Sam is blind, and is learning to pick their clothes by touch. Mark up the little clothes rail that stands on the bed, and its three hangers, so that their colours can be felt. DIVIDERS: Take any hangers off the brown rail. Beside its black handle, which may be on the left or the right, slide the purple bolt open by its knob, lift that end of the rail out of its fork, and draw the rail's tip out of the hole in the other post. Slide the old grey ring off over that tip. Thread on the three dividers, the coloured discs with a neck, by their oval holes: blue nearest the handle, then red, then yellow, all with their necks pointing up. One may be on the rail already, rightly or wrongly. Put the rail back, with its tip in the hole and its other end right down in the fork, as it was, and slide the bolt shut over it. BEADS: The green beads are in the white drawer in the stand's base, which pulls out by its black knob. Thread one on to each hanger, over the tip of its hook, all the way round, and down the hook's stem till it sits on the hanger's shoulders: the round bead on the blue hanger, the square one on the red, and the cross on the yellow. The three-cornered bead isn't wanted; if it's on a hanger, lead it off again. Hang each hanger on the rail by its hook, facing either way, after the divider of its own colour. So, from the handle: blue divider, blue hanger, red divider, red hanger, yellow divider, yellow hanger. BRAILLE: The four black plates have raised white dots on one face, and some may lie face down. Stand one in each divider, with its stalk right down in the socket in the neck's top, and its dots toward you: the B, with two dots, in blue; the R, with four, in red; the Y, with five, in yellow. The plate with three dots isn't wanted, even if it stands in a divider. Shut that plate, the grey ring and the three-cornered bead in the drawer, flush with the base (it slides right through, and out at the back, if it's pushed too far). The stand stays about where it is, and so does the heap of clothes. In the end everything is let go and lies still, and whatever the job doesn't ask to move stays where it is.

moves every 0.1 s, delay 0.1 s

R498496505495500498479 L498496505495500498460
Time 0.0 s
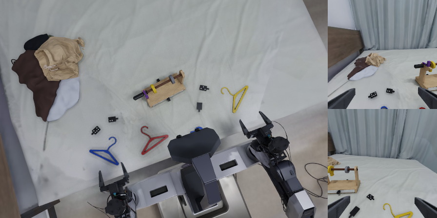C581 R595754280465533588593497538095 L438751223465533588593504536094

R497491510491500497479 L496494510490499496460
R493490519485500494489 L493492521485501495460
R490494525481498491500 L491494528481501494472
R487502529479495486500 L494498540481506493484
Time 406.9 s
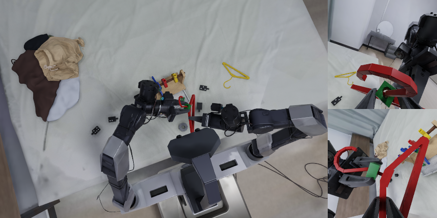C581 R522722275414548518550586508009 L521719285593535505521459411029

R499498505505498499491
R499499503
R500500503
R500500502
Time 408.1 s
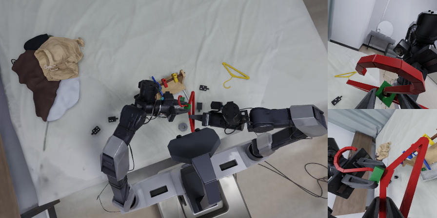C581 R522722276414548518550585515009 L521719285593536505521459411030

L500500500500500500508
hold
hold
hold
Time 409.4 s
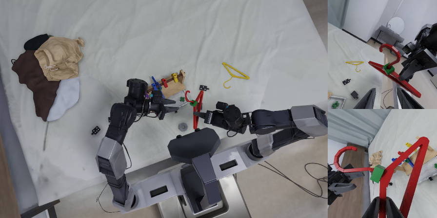C581 R528728282422552535556583501009 L510723288588547510538445425032

R495550534498520492491 L507556511475482514500
R491551534498517493491 L514556508479483512500
R489552533498514494491 L520557506482484510500
R489544528498510495491 L523544502489492506500
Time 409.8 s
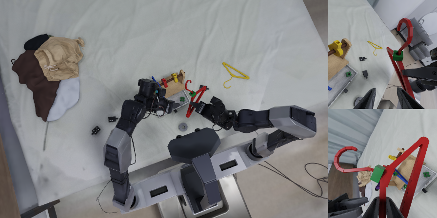C581 R525744295437558552559579483009 L512745293574566515565435461032

R490537522498507496491 L524530500497500502500
R494522511499504498491 L520519501
R498511503 L516515500
R500503499 L509509499499501500468
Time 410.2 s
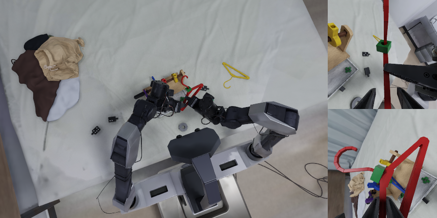C581 R522756302444561556560577477009 L520755294571569514569436467032

L504505499499501500468
L501502499499500500483
L501502499499500500492
L501501499500500500492
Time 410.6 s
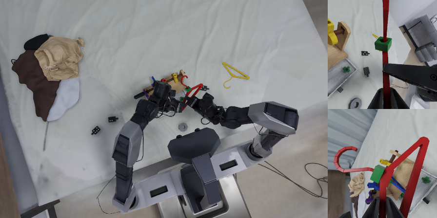C581 R522756302444561556560577477009 L521757294571569513569435467008

L501501499500500500492
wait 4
R500500500500500500514
R500500501500500500513
R500500500500500500510
hold
hold
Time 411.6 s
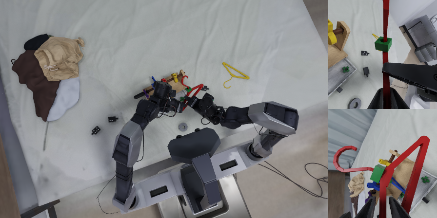C581 R522756302444561556560577477020 L522757294571569513569435467008

hold
R505495495
R510491488500499499500
R516483482
R518477480
R526487489504492493500 L502515501498495507492
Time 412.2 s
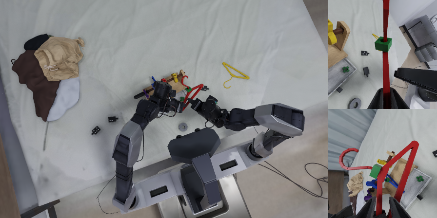C581 R527753298446562556561575476020 L522758294571569513569435467008

R532501498509485484500 L504530502495490513492
R537517508511482478500 L510546500495485519492
R538525512511479477500 L512557499495481524492
R540528513511479477500 L513555494498480525492
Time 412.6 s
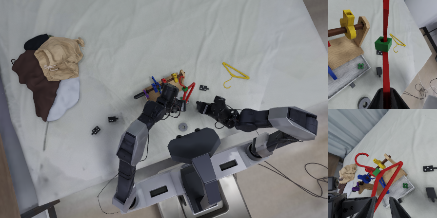C581 R538755297447568551580559504020 L521770297550583523586452486008

R541528513511478477500 L512552493502480525492
R541527510510477479500 L511543491507480523492
R543527507509477480500 L509538490510479522492
R538521504508481484500 L509530488515480520492
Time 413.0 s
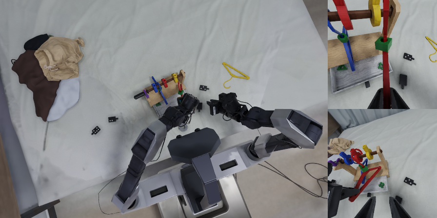C581 R552767300452576544585528544020 L522787296508591540597484518008

R531516502507485488500 L509526487518482519492
R517508502504493494500 L507523489519485516492
R508502502 L504523494520487514492
L494524511511493508492
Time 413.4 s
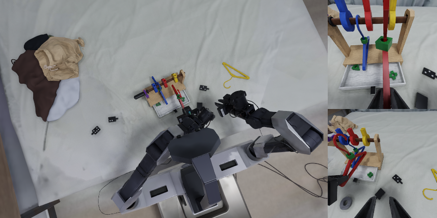C581 R562772300456580541579512561020 L523794294473574561590498543008

L487526525
L480519531
L480514528
L490509514
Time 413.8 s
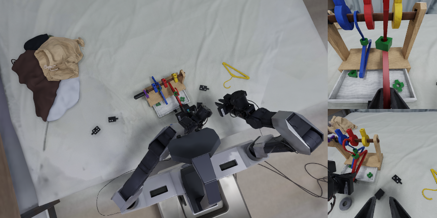C581 R562772300456580542579512560020 L519802302467569564589500546008

L497505504
L500502500
hold
hold
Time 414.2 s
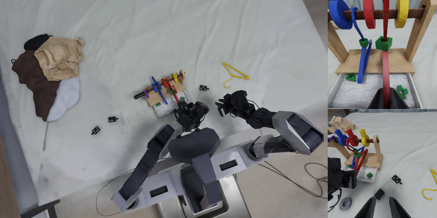C581 R562772300456579542579512560020 L517803305467569564589500546008

L497501506
L494502512499501500492
L489502520
L485503526499499499492
L485509525
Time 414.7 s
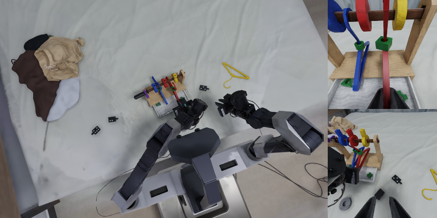C581 R562772300456579542579512560020 L516803310469570564590500544008

L486513522
L490518513
L494519506
L497516503
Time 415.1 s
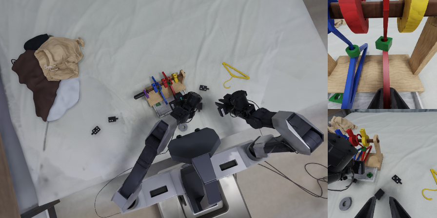C581 R562772300456579542579512560020 L512807317468570564589499545008

L498512502
L499507501
L498503501
L498501501
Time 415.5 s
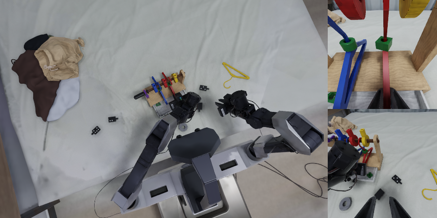C581 R562772300456579542579512560020 L512811318468571563589500545008

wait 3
L499501500500500500518
L500500500500500500518
L500500500500500500513
hold
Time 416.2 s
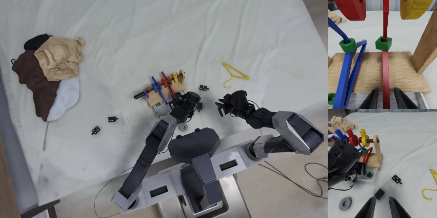C581 R562772300456579542579512560020 L511811318468570564589499545024

hold
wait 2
L503494494
L506488487
L509482485
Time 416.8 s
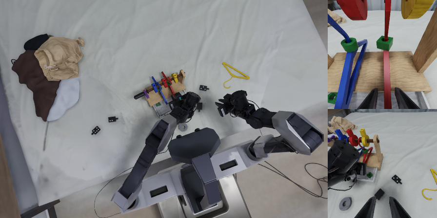C581 R562772300456579542579512560020 L511810317468571563589499546025

L512479485
R502504515500496493500 L510480489500501500515
R504508530501491486500 L508483492500501500515
R510515549500489480500 L512486490499503499508
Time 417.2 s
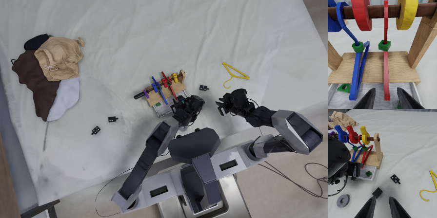C581 R563772303459582540576506565020 L514804312468571563589500545036

R518523556498487476500 L517487486499506499500
R527528557495486477500 L521493484498508499500
R533530552492486479500 L523499484498509498500
R541532548491487481500 L521507486498509498500
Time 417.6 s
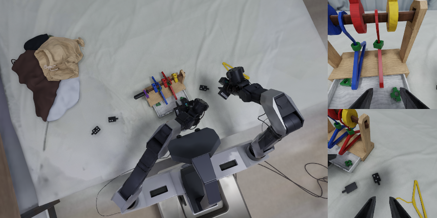C581 R570778324477592532556486581020 L520801307473573564592500538040

R544533544490487484500 L519514486497509499500
R549535537489488487500 L513519491497507499500
R553536532488488489500 L509525495498505500500
R556537525487488491500 L504520499
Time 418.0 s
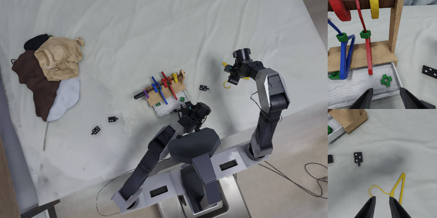C581 R587788341492598518533486593020 L526806303482575564596499528040

R557539520487489493500 L501513501
R547541511489493495500 L499507503
R536542505492495497500 L499503505
R518531500495497499500 L500503503
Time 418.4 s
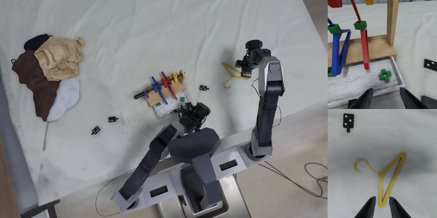C581 R606801348499600504516496599020 L527811303482575563596500527040

R504519498 L500504502
R499508500 L500503501
R498503501
R499502500
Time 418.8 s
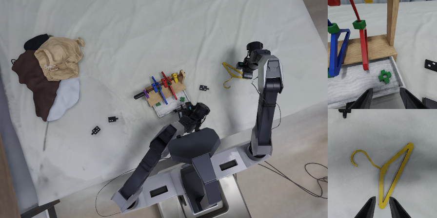C581 R609807348500600501515499599020 L527811304482575563596500527040

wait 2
R499508499 L498505506
R499515499499501500500 L496510512
R499525497 L492519518
R499531496 L490525520
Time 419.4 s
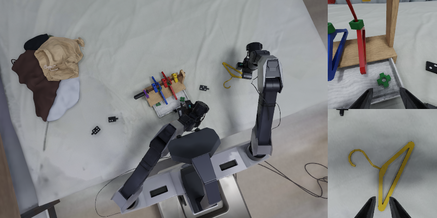C581 R609811348500600501515499599020 L526813307483575564597500526040

R499533495 L491526516
R499533495 L494524510
R499527497 L498517505
R500521497 L500512502
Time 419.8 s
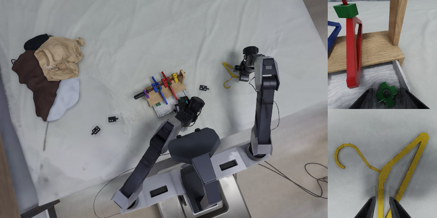C581 R609822348499600501515499599020 L524821314483575564596499527040

R500514498 L500506500
R499510499 L499503499
R499506499 L500502498
R499503499 L500502499
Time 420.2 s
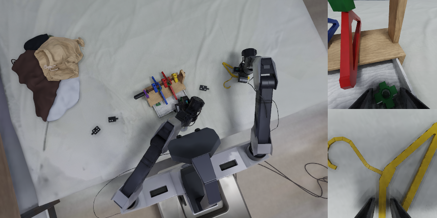C581 R609826347499600500515500599020 L524823314482575564596500527040

R499502499499500500479 L500501500500500499460
R499502499499500500479 L500502499500500499460
R499503499500500500491 L499501499500500500470
R499503499500500500491 L499501499499500500470
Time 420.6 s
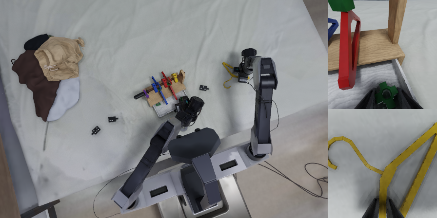C581 R609826347499600500515500599009 L524822315483575564596499527030

R499502500500500500491 L500501499499500500470
R499502500
R499502500
R499502500
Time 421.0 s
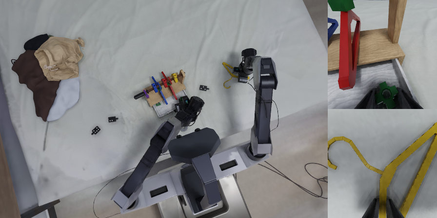C581 R609826347499600500515500599009 L524822314483575564596499527030

R499502499
R499502499
R499502500
R499502500
R499502499
R499502499 L500493499
R499502499 L500485498
R499502499 L501478499
R499502499 L502473503
R494491493497507503492 L508471500502503499490
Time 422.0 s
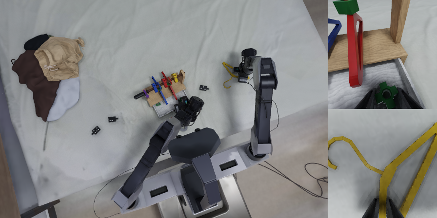C581 R609826347499600500515500599009 L523820313482577562596500527030

R488479487495515505492 L513473496502505499490
R481471478490524507491 L519472494501512498490
R477467475489530508491 L524469496501519497490
R476468473487532507491 L522468498502520497490
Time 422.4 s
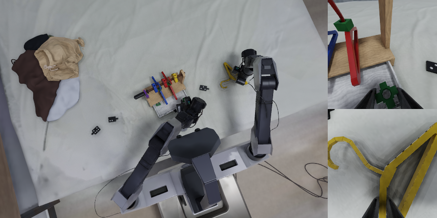C581 R604821340490599490542513590009 L527813310491577563599501514030

R477470472485532506491 L520469500503520497490
R477471473485531505491 L519473500504520497490
R477472472484531504491 L518475499505519497490
R478471473482531502491 L517476498506519498490
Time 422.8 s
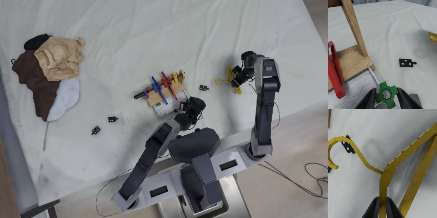C581 R594811329474594477577535554009 L535806309512576564599499484030

R478471474481530501492 L517477498507520498490
R479471475480529500491 L516477498508519498490
R479471475479529499491 L513478499509518498490
R480471476479529498491 L513478498510518498490
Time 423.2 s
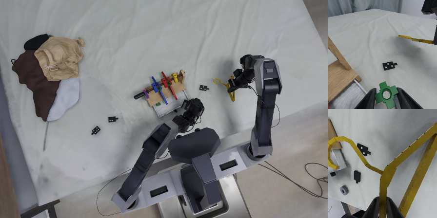C581 R585801318460585465590544502009 L542800307531571563589500455030

R480470476478527498491 L512478497510518499490
R481470478477526497491 L512478496511517499490
R482470479476526496491 L511478496513516499490
R482470479475525496491 L510479495513516499490
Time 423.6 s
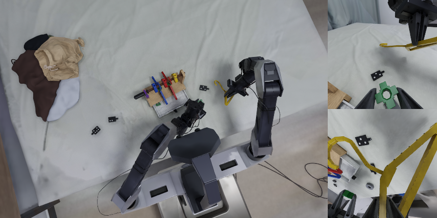C581 R577791309447573457582531451009 L548794304549562561574508433030

R482470480474525495491 L510480494513516499490
R483471481474523494491 L509479494514515499490
R484471481473522494491 L509479494515515499490
R483471482472522493491 L509480494516515499490
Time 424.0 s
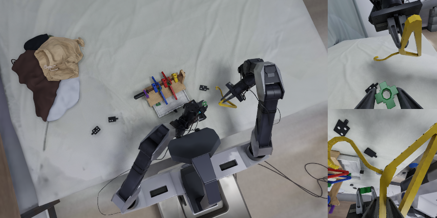C581 R570781302436560453558498419009 L552789300563552558556521420030

R484471483472521493491 L509480494516514498490
R483472484472519493491 L513481492516513499490
R483473484471519493491 L517482491517513499490
R483478486476514495491 L521483495512509499490
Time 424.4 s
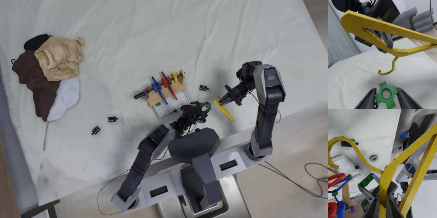C581 R563771295426547451528455415009 L556783297575539553538540417030

R484483488481510496491 L522487497506504499490
R490490493491505498491 L515489499503502499490
R497494496 L507492500
R500496499 L502494501
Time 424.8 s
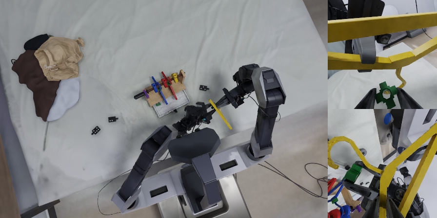C581 R558766292422539451515436425009 L562780295579535550533545417030

R500497499 L501495501
R500497499 L501494501
R500497499 L501494501
R500498500 L501495501
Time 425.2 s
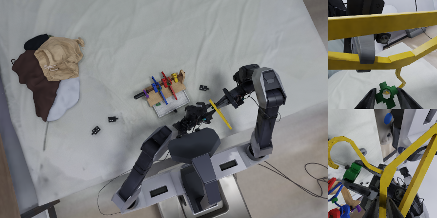C581 R558766291422540451515436424009 L563780295579535550533545417030

L500496501
L500497501
L500498501
hold
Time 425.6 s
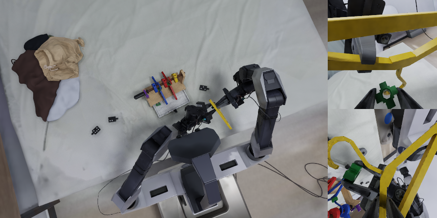C581 R558766292422540451515437424009 L562780296579535550533545417030

hold
R498500499
R497500498
R495500496
R493500495
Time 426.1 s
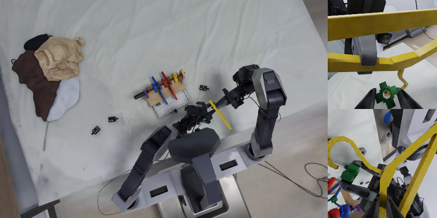C581 R557766291422539451514436425009 L563779296579535551533546417030

R494497495
R496495495
R498493494502499500491
R499493493503498501491
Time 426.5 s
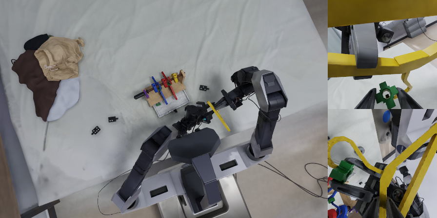C581 R556764289422539451514436425009 L563779296579535551533546417030

R504494488511494506491
R510497484518491511491
R512500483520490512491
R513503484520491512491
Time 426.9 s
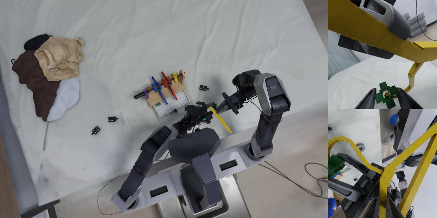C581 R557763284423540451529453417009 L562779296579535551533546417030

R514507485521491512492
R514509487520491512492
R513510488520490511492
R513512489520491511492
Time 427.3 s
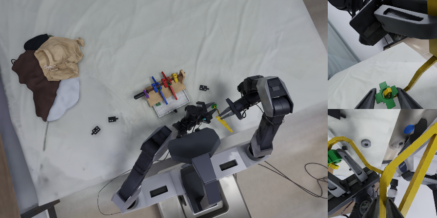C581 R562765278422540452548488413009 L562779296579535551533546418030

R513514490520491511492
R513516492520491510491
R513518494520491510491
R512518494520490511491
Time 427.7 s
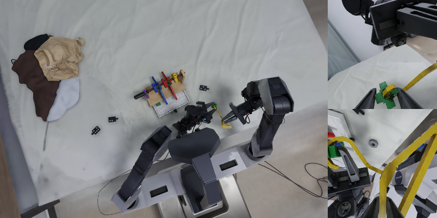C581 R567770274422542453559524423009 L562779296579534551533546418030

R512519496519490511491
R511520498519491510491
R510521500519491510491
R510521502519490511491
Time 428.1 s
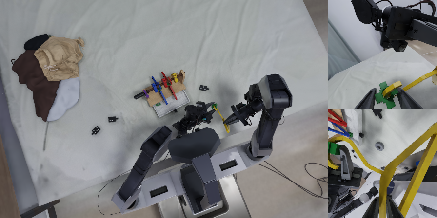C581 R571777272422544455563555445009 L562779296579534551533546418030

R510521504519490510491
R509522506519490510491
R507521508520489511491
R507521509519489511491
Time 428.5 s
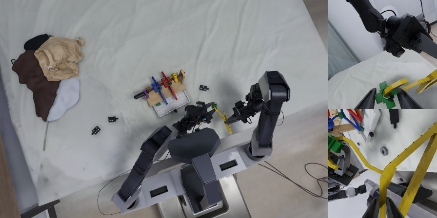C581 R574784274422545456558578476009 L562779296579534551533546418030

R505520510519489511491
R504520511519489511491
R502518513519488511491
R501517514519488511491
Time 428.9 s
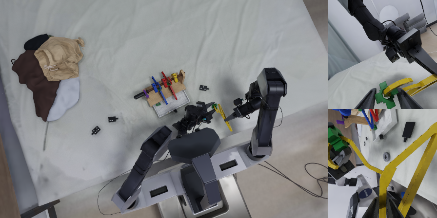C581 R576791278422545456545589511009 L562779296579534551533546418030

R499516515519488512491
R498515515519488512491
R496514516519488512491
R495512517519488512491
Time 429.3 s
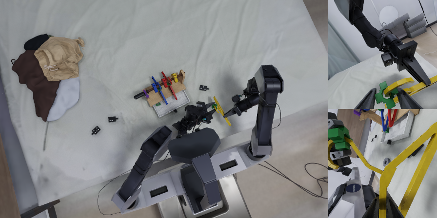C581 R576797285422545456525586544009 L563779296579534551533546417030

R493510517519488512491
R493509517519488512491
R491507518520488512491
R491505518520488511491
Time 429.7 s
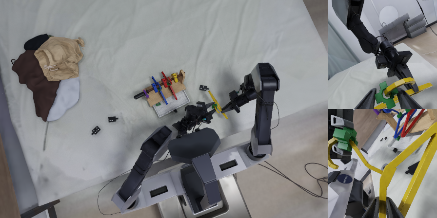C581 R573800292422544456501572570009 L563779296579534551533546417030

R489502517520488512491
R488501517520488512491
R488498514518489511491
R489496512517489510492
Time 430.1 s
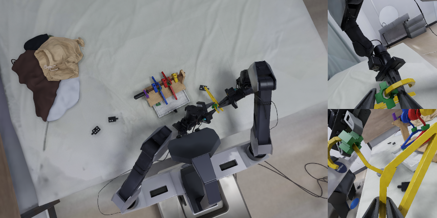C581 R569800299422544456478547586009 L563779296579534551533546417030

R492492504510493506492
R494490498503497502492
R495487495
R495486494
